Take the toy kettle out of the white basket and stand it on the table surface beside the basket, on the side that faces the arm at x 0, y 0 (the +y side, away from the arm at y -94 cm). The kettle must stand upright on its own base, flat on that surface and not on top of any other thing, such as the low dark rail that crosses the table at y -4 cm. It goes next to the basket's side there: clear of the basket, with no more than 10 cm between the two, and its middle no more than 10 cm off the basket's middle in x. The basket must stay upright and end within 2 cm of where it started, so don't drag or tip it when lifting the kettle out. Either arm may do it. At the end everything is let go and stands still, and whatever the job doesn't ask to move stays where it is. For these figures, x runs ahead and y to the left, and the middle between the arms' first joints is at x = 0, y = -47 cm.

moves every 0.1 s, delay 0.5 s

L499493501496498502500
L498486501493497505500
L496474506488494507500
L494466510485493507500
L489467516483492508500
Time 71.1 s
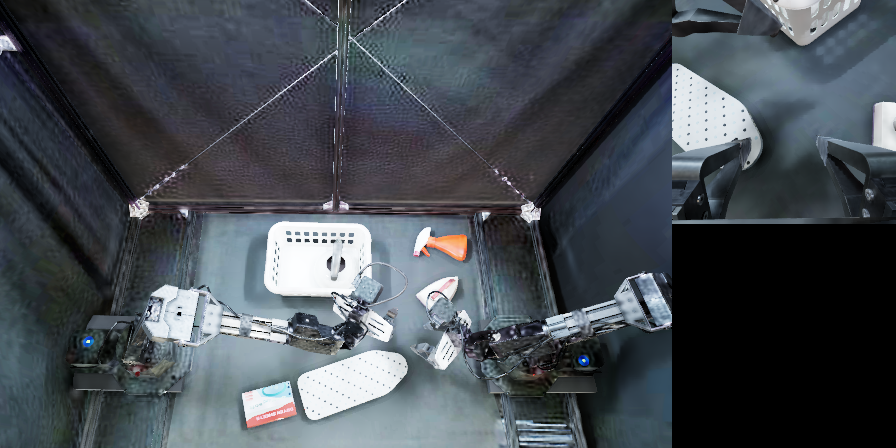C563 R556788315439575525441479422062 L535776333555560557419522555062

L485469520483491507500
L482473523483491507500
L481477524483492507500
L481483524483492507500
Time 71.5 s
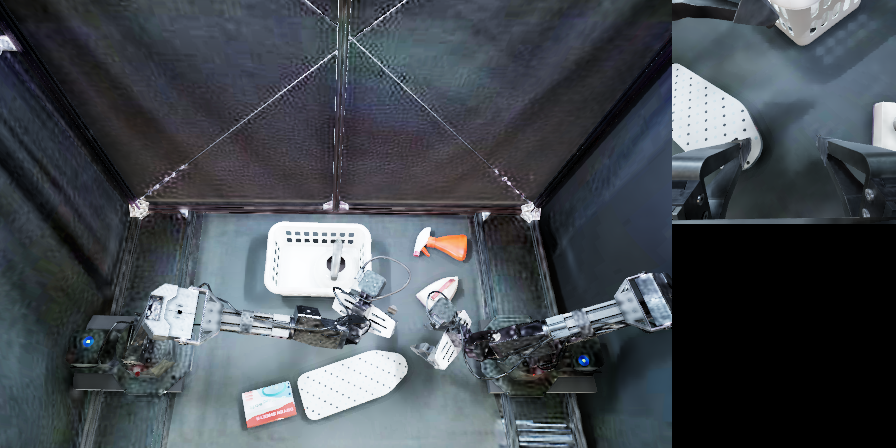C563 R557788315439575525441479422062 L532773334544573552414518548062

L481489524483492508500
L480496523483493509500
L481501524483493509500
L481503524483493509500
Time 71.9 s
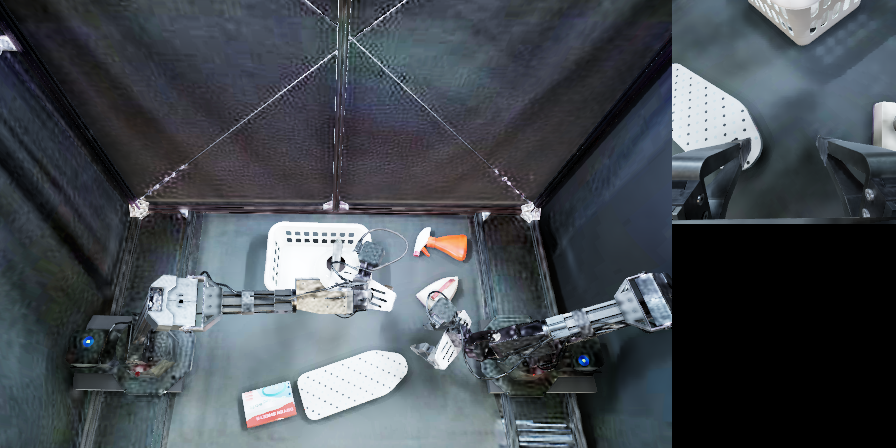C563 R557788315439575525441479422062 L525768342529587540408515535062

L482504523484493509500
L489501515490495505500
L492501511492497504500
L493501509492498503500
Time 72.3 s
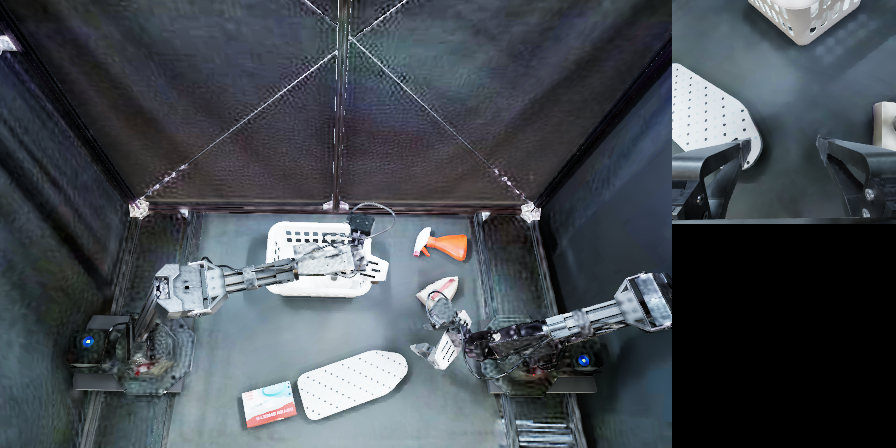C563 R557788315439575525441479422062 L517767350515596522403509523062

L492502509492498503500
L493501512494497502500
L497498508496498501500
L499498504
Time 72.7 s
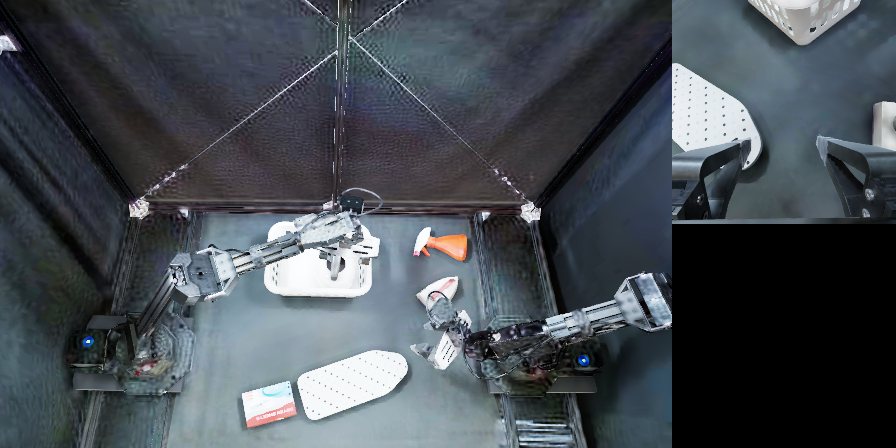C563 R557788315439575525441479422062 L511770357504600508401502515062

L500498504
L499499504
L498500506
L497501506
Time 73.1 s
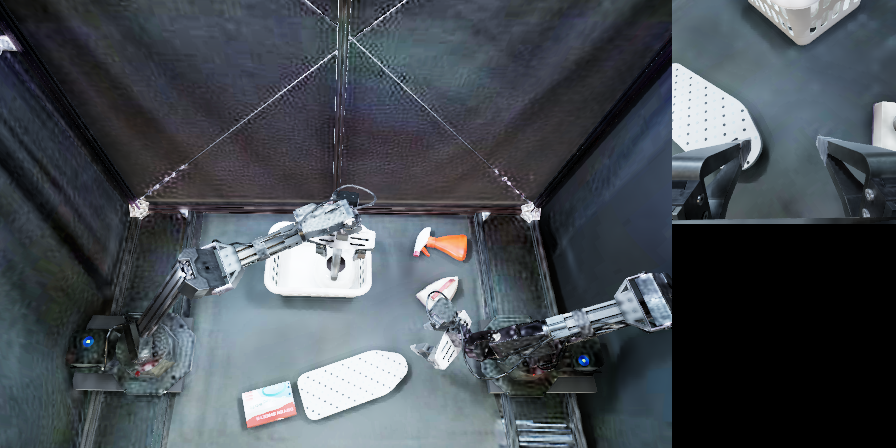C563 R557788315439575525441479422062 L507772361498600499401498511062

L497499506
L498496503
L500492501
L502490499501501497500
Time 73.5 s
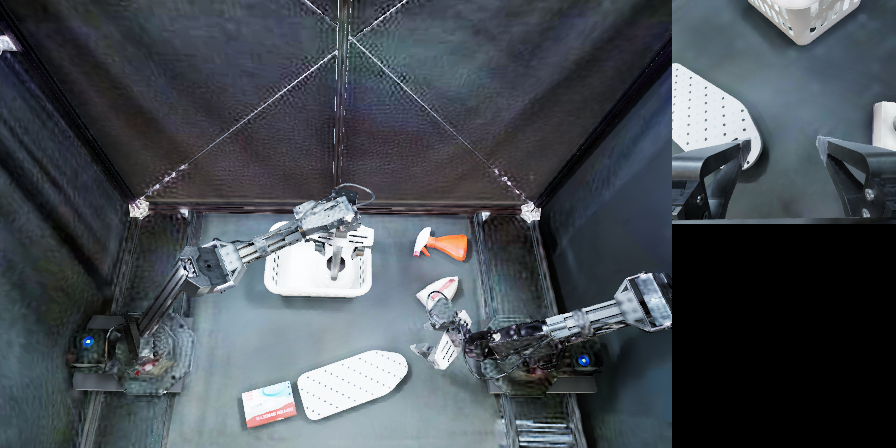C563 R557788315439575525441479422062 L507773362498600499401498511062

L501490499501501497500
L501490499501501497500
L501488499501500497500
L502490500
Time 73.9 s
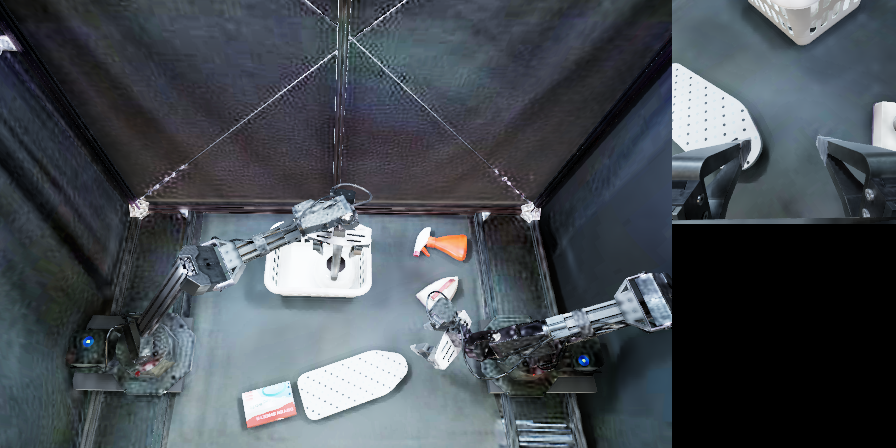C563 R557788315439575525441479422062 L505776363497600498401497511062

L501494500
L501497500
L501497500
hold
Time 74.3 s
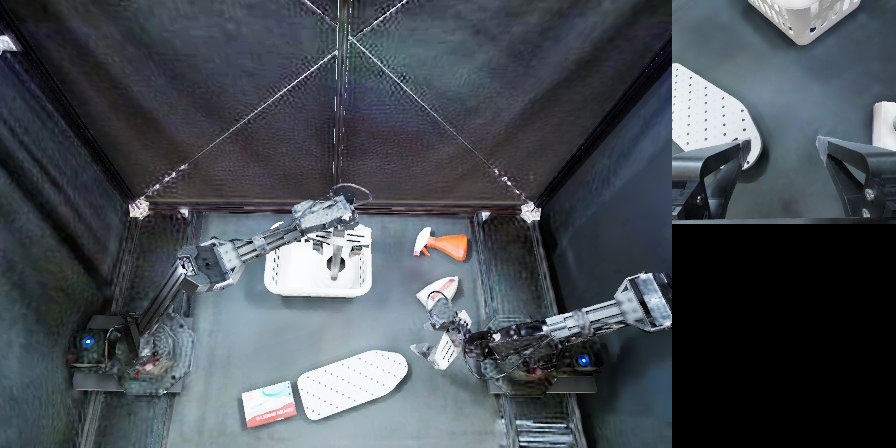C563 R557788315439575525441479422062 L505775363498600499401498511062

hold
hold
L500509500
L500517500
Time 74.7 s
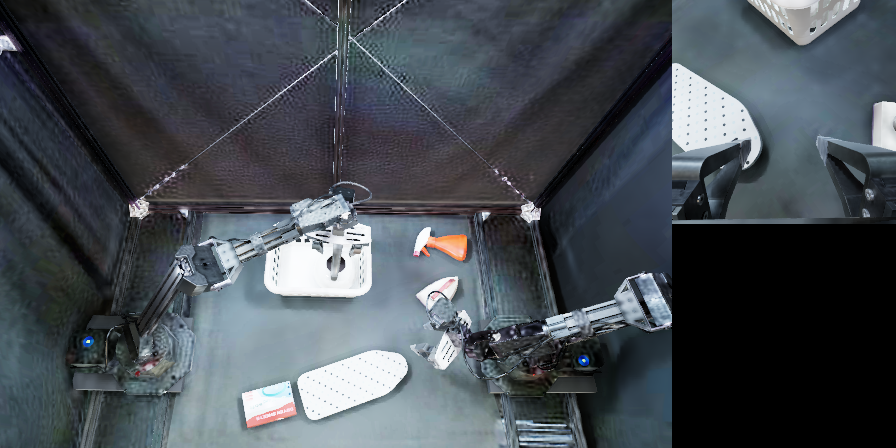C563 R557788315439575525441479422062 L506773363499600499401499511062

L499521499
L499517499
L499514499
L499512499
L499511499
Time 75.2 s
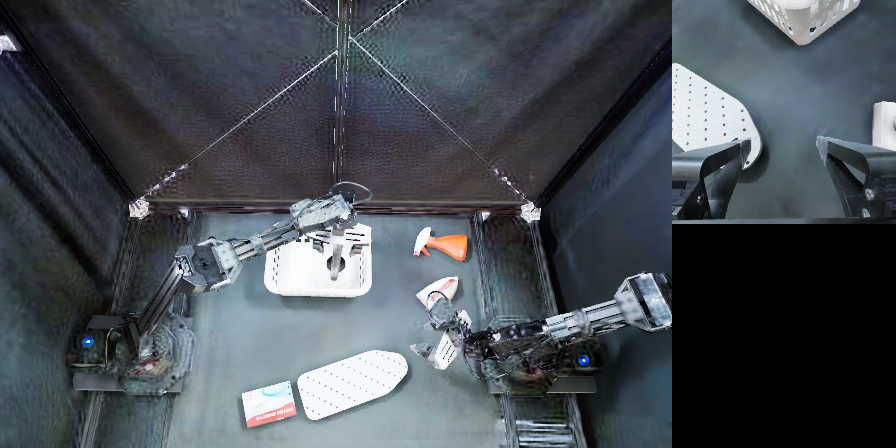C563 R557788315439575525441479422062 L506776363500600499401500511062

L500510499
L499508499
L500508499
L499509500
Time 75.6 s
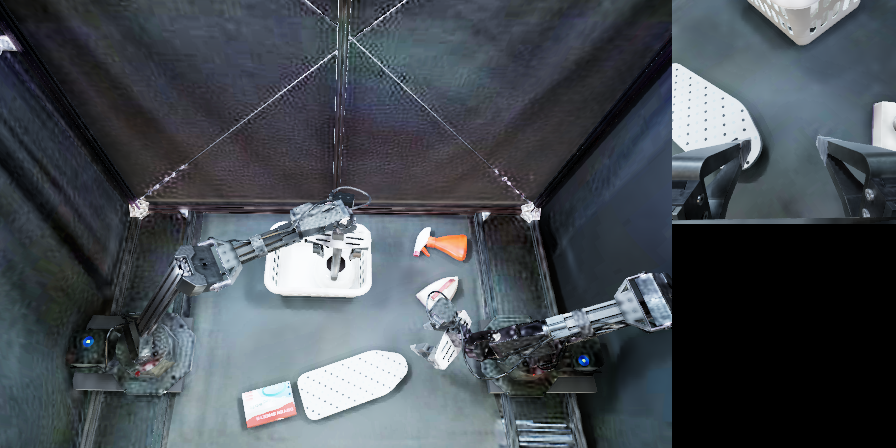C563 R557788315439575525441479422062 L506781363500600499401500511062

L499509500
L498508498
L498506498
L498505499
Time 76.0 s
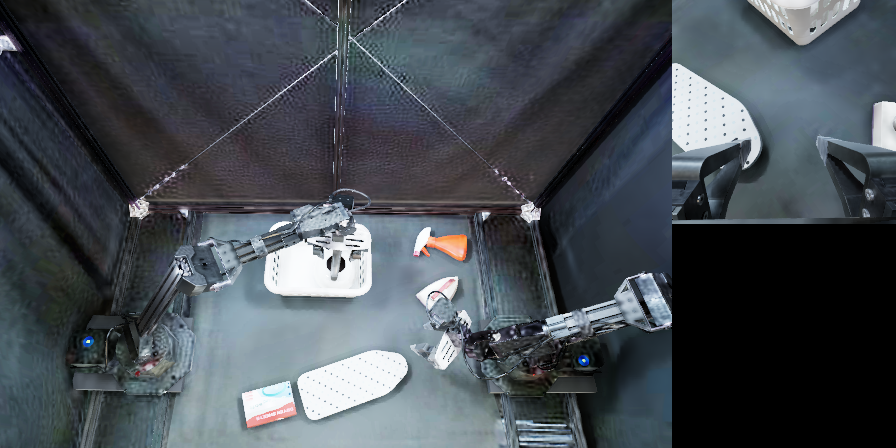C563 R557788315439575525441479422062 L506783363500600499401500511062

L499504499
L499503500
L499503499
L499503500
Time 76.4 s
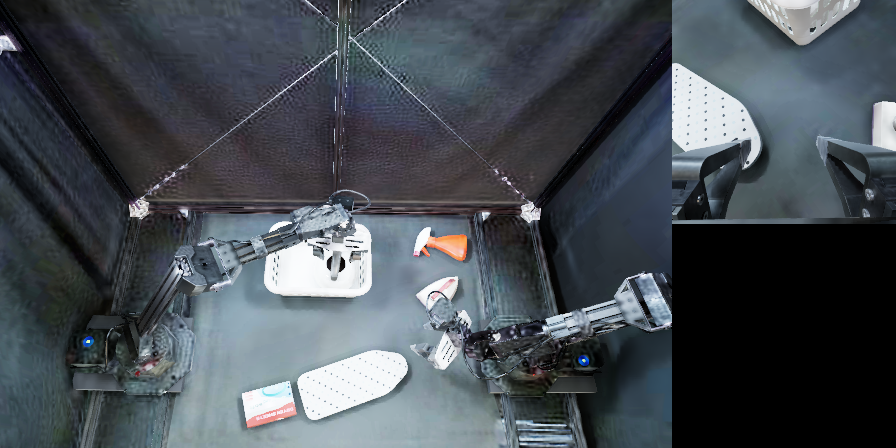C563 R557788315439575525441479422062 L506784363500600499401500511062

L499503499
L499503500
L500502500
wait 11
L501499501500501500460
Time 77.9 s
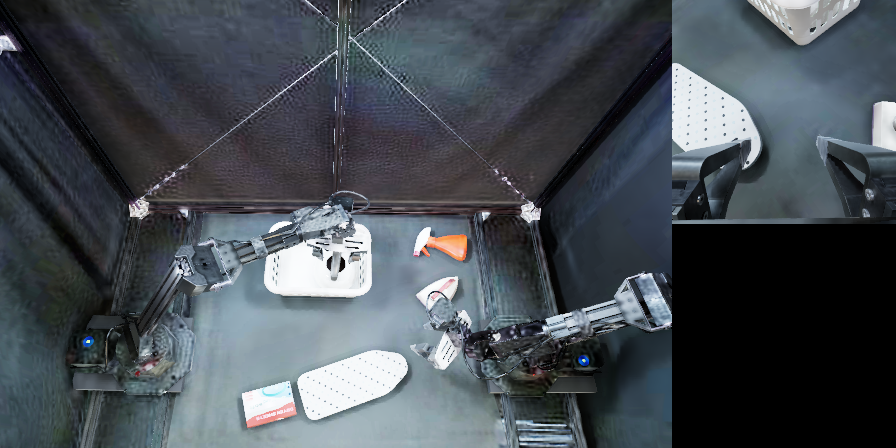C563 R557788315439575525441479422062 L505785363499600499401500511062

L500500501500501500460
L500500500500500500460
L500499500500500500471
L500499500500501500483
L500500500500501500484
L500499500500500500484
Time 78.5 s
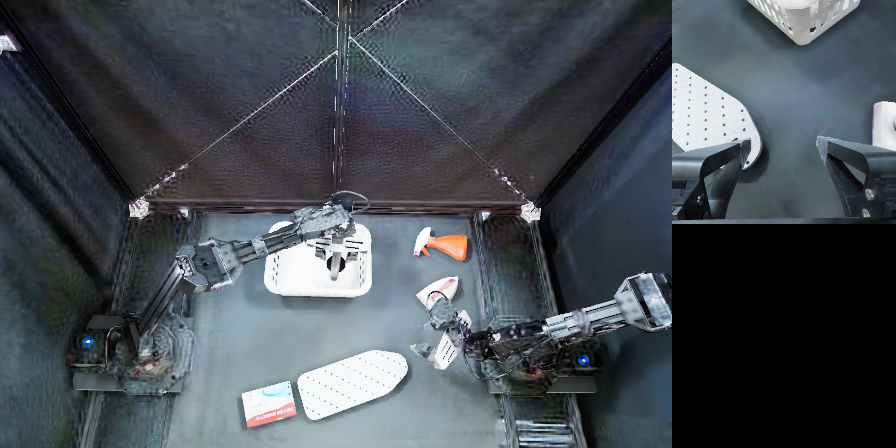C563 R557788315439575525441479422062 L506785363499600499401499511029

L499487500
L498473500
L491456501
L483444501
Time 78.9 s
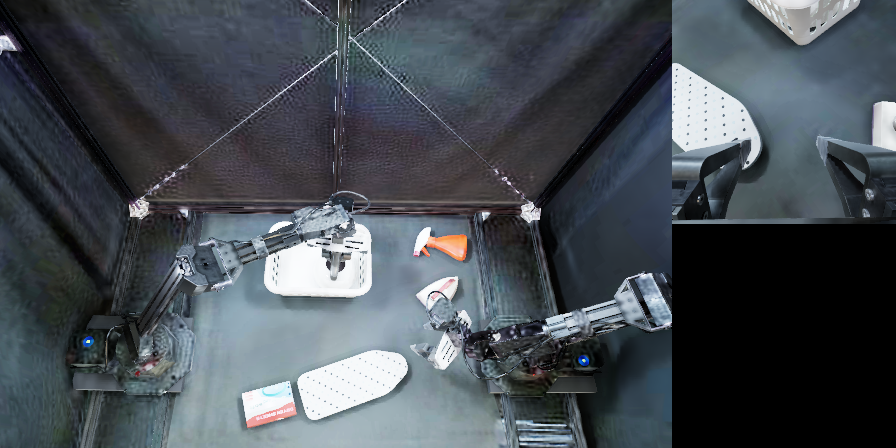C563 R557788315439575525441479422062 L505785363499600499401499512017

L473437503
L465435504501500497490
L456443504
L449452502
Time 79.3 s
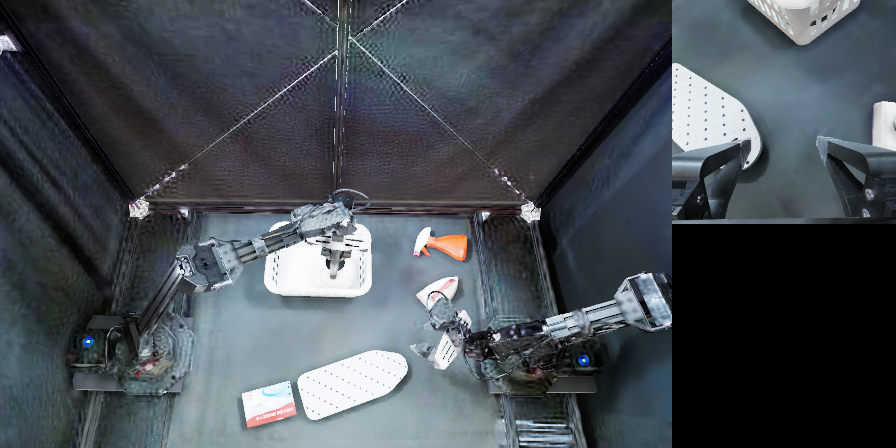C563 R557788315439575525441479422062 L504780363497600498401497512017

L450466500
L454477500
L456484499
L456490499
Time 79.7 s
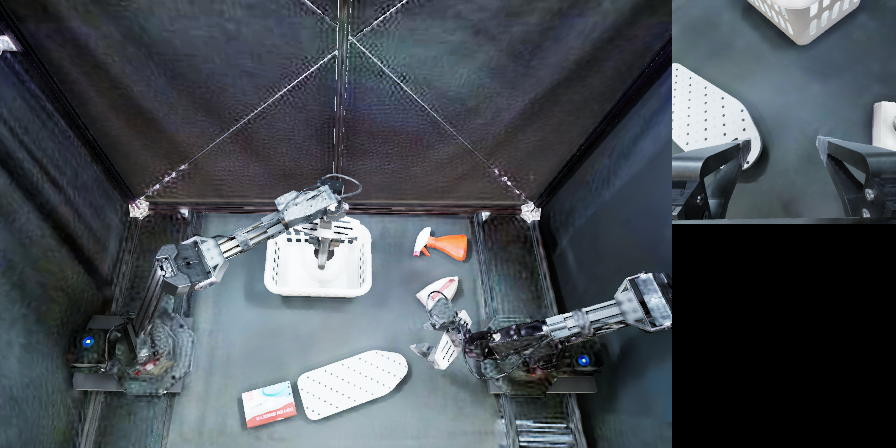C563 R557788315439575525441479422062 L494760363499600499401499513017

L455493499
L455496498
L456498498
L456501498
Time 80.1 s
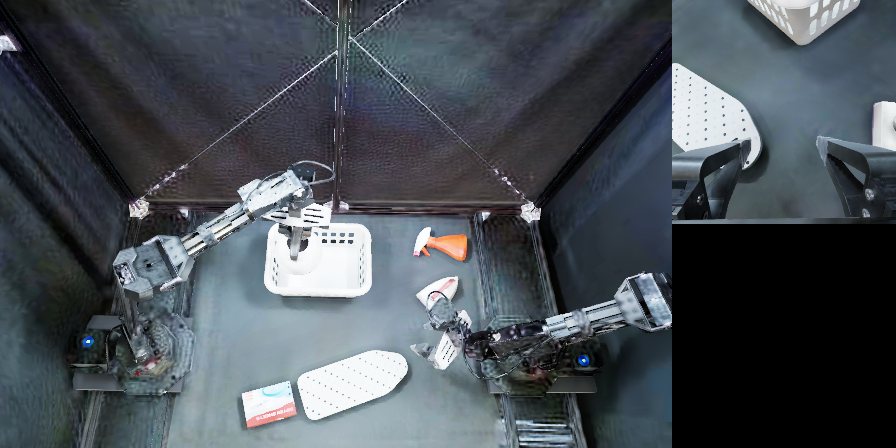C563 R557788315439575525441479422062 L478750363499600499401499513017

L456501499
L456505498
L456508498
L457510499
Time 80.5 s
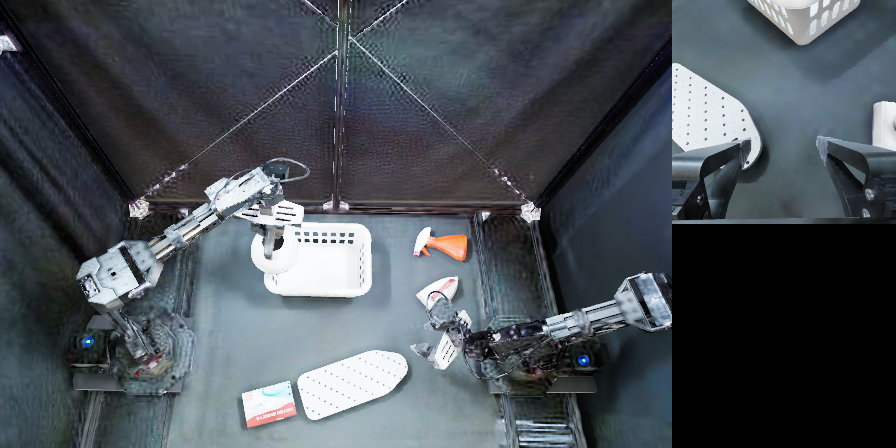C563 R557788315439575525441479422062 L463748362500600499401500513017

L462519499
L466527499
L471532498
L481537499
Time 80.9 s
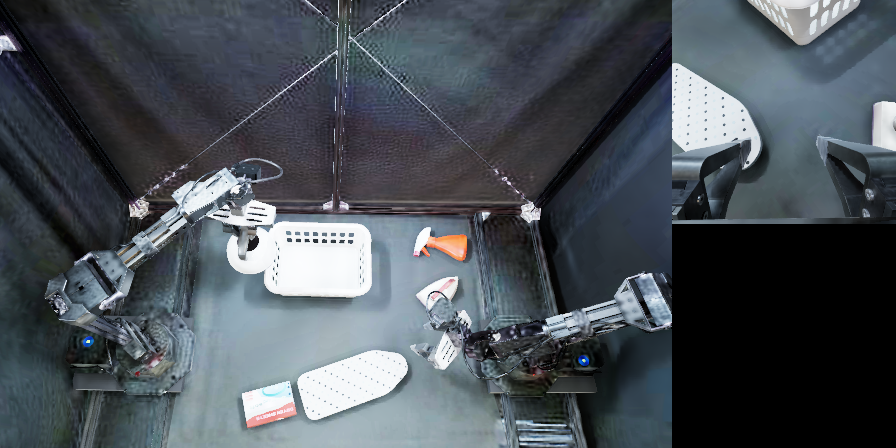C563 R557788315439575525441479422062 L448748362500600499401500513017

L491542499
L496545498
L497545499
L497543499
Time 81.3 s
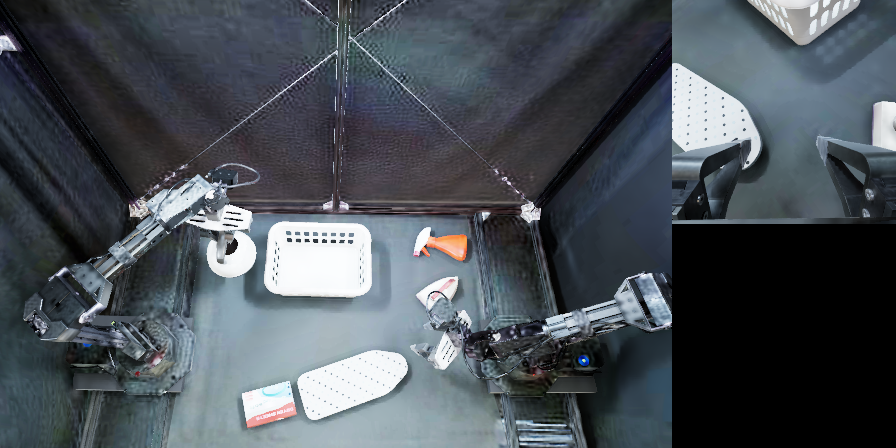C563 R557788315439575525441479422062 L436755361500600500401500513017

L497538499
L497532499
L497527498
L497523498
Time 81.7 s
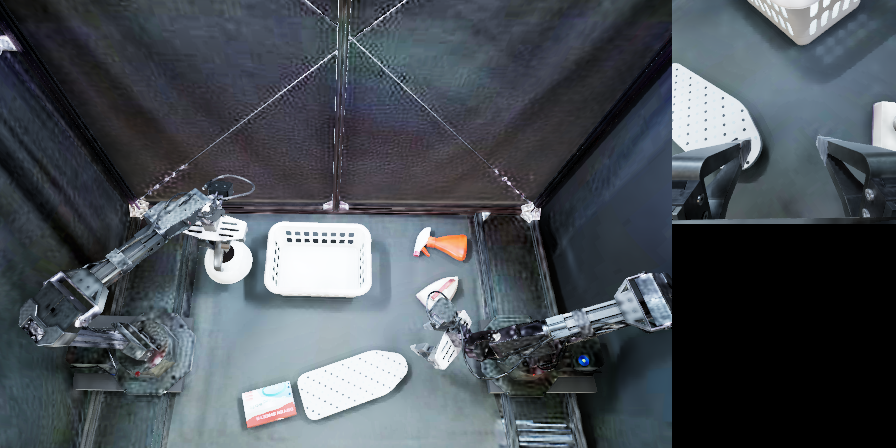C563 R557788315439575525441479422062 L435767361501600501401501512017

L497521498
L497518498
L497517498
L496516498498499502490
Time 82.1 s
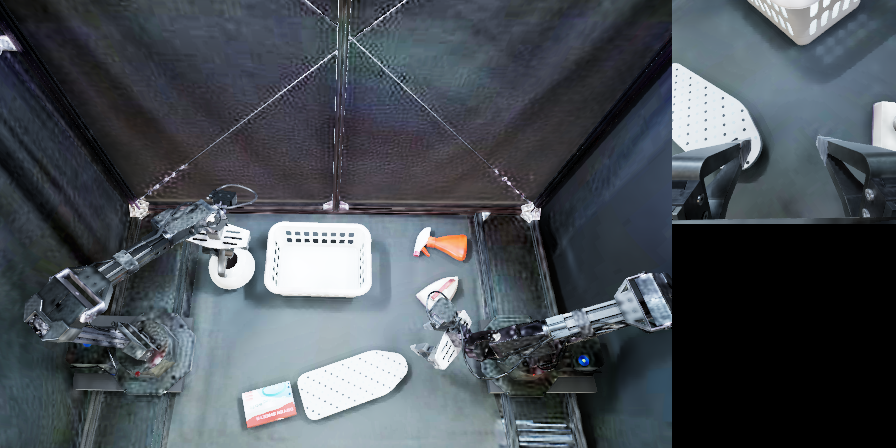C563 R557788315439575525441479422062 L435777361501600501401501512017

L496516497
L497516498
L497513498
L497510497
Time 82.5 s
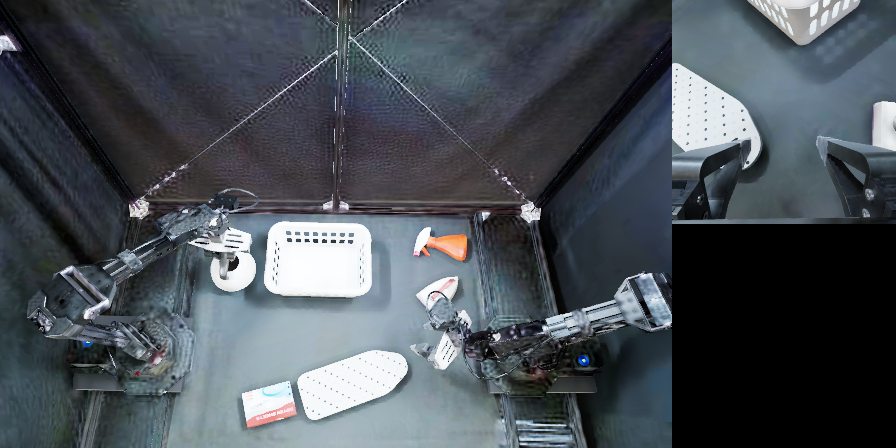C563 R557788315439575525441479422062 L435781362501600501401501512017

L497508497
L497507496
L498505498
L499503499
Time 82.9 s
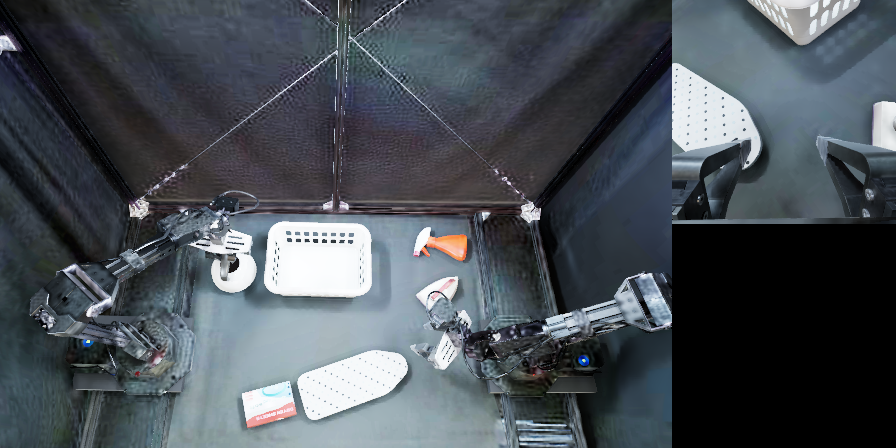C563 R557788315439575525441479422062 L435783362501600501401501512017

L499502499
hold
hold
hold
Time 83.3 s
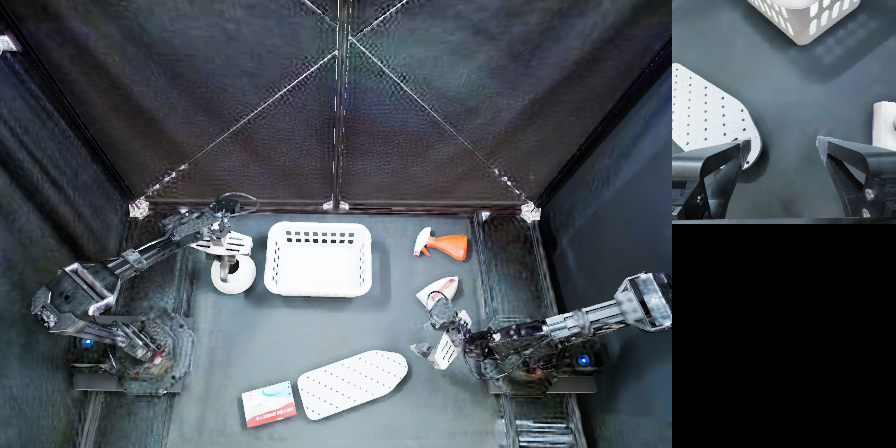C563 R557788315439575525441479422062 L434785361500600500401500512017

L500500500500500500524
L500500500500500500524
L500500500500500500519
hold
hold
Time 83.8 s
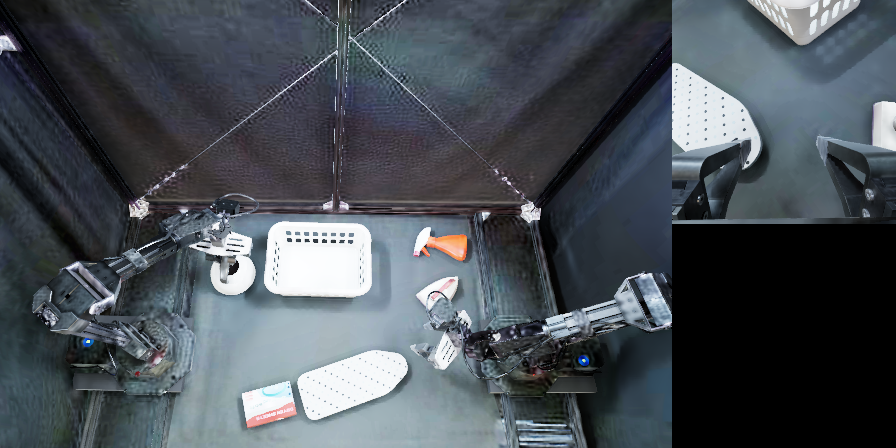C563 R557788315439575525441479422062 L434786361500600499401500512017

hold
hold
L500487500500500500522
L500475500500500500522
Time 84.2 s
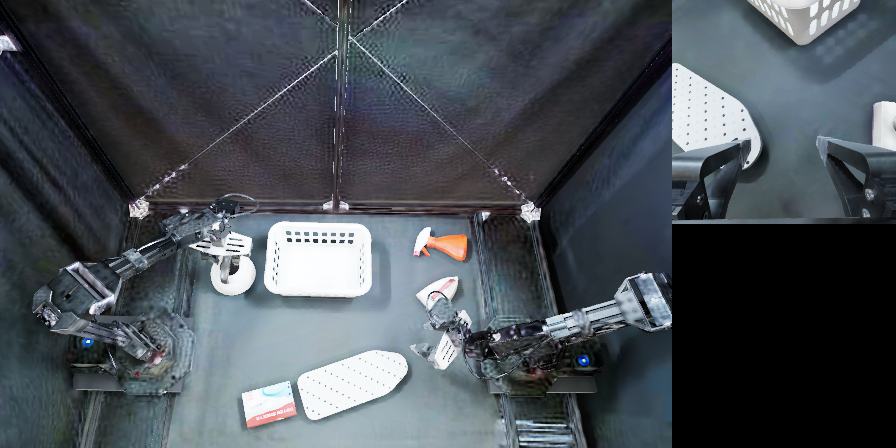C563 R557788315439575525441479422062 L434786361500600499401500512040

L501457502500500499512
L502444504
L503448503
L502458502502501498500
L502474502
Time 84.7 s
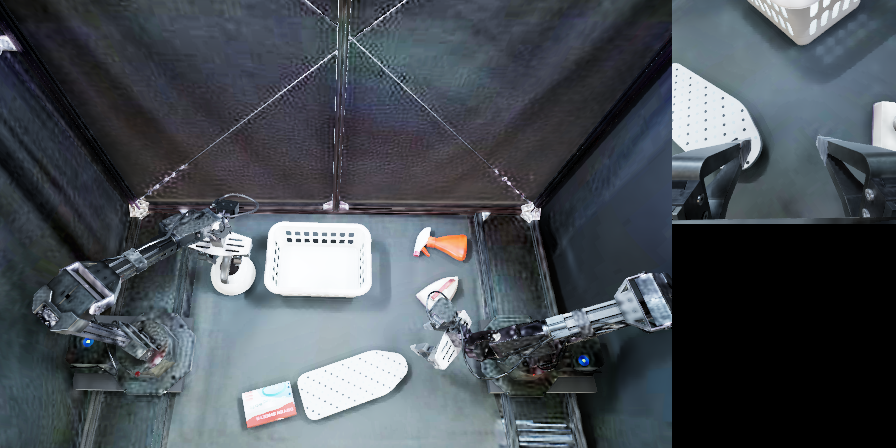C563 R557788315439575525441479422062 L433783360498600498401498512060

L503485502
L502492502
L502493502
L502493502
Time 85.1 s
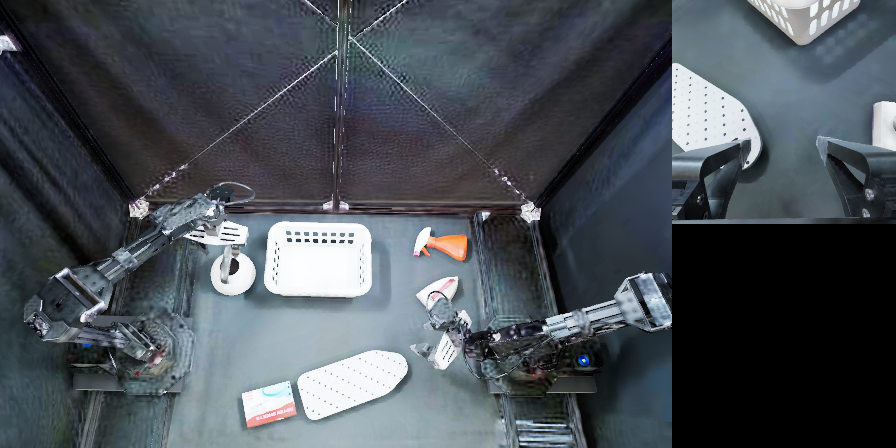C563 R557788315439575525441479422062 L433768360499600497401499511061

L502495502
L501497501
L501498501
hold
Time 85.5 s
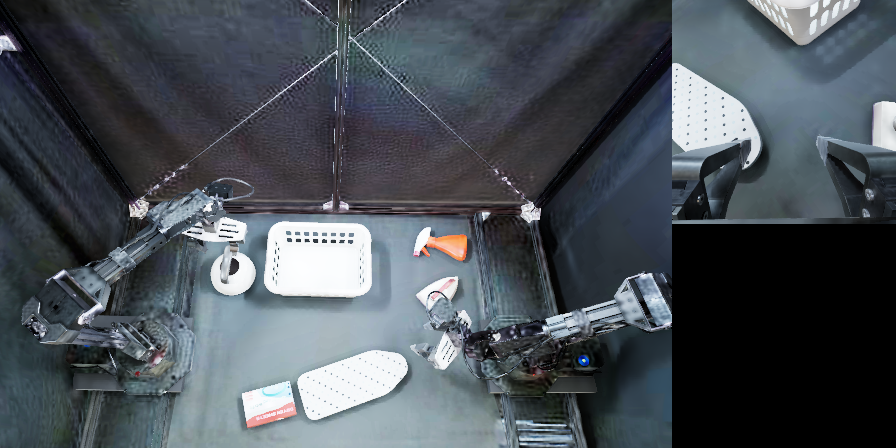C563 R557788315439575525441479422062 L433766360499600497401499511061

hold
hold
hold
hold
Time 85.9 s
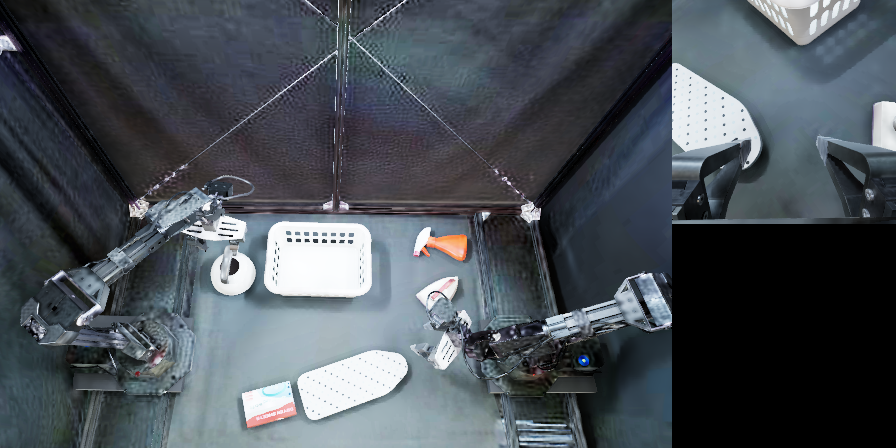C563 R557788315439575525441479422062 L434765361500600498401500512061

hold
hold
hold
hold
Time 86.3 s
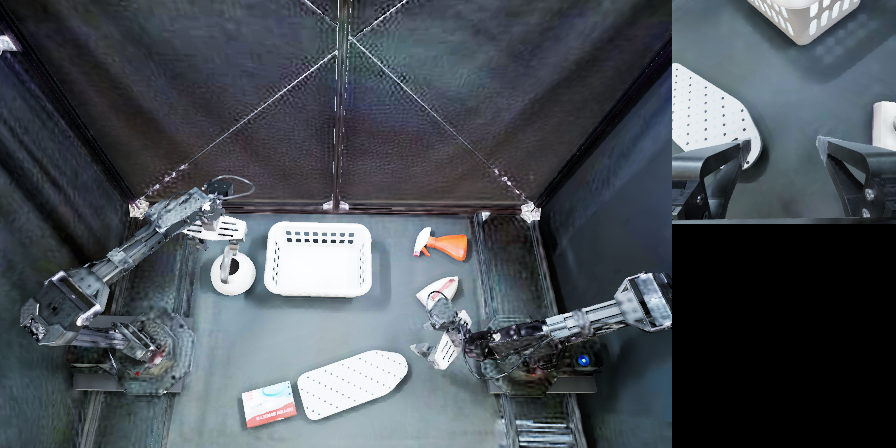C563 R557788315439575525441479422062 L434764361500600499401500512061

hold
hold
hold
hold
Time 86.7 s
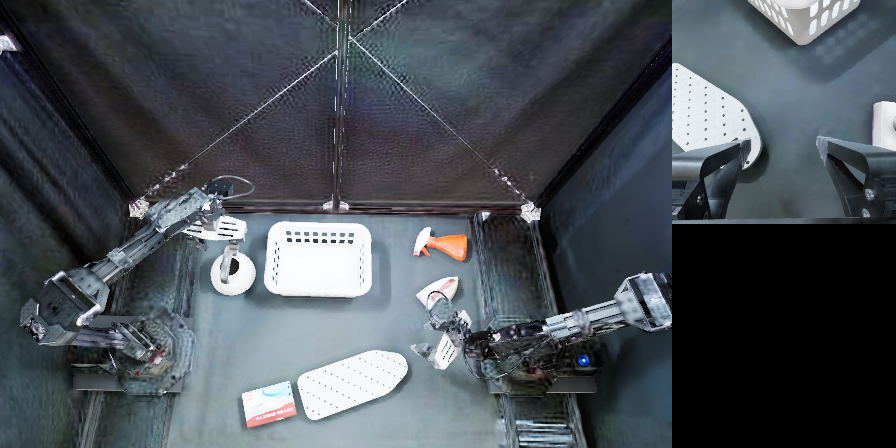C563 R557788315439575525441479422062 L434764361500600499401500512061

hold
hold
hold
hold
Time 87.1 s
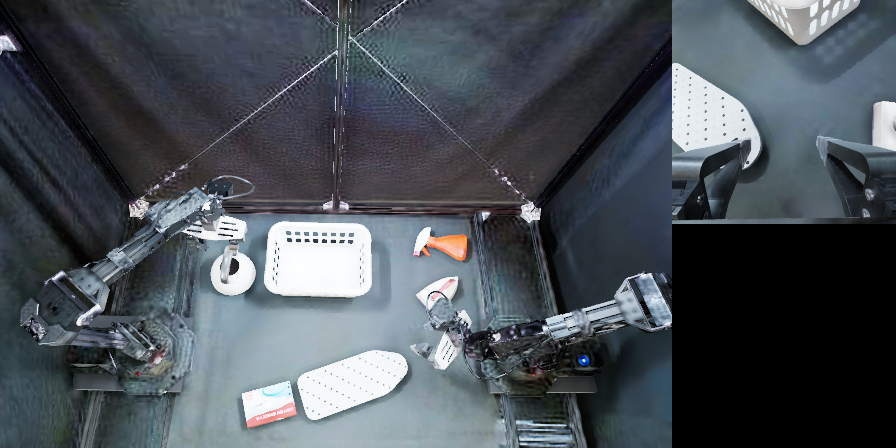C563 R557788315439575525441479422062 L434764361500600499401500512061

done
